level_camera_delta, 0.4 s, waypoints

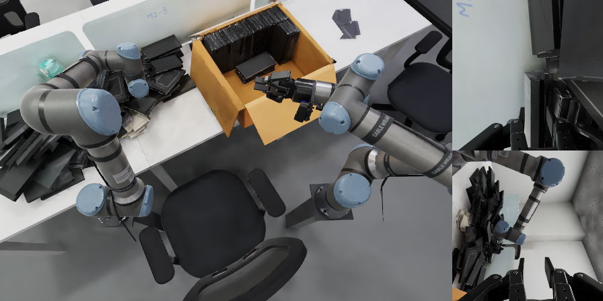R 92 647 497, -98 0 21, 0 -100 0, 32. L -486 932 847, -42 42 80, 13 91 -40, 34. Camera 1109, -1 92 38, 100 2 0

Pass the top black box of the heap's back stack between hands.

R500500500500500500499 L481511533500500500499
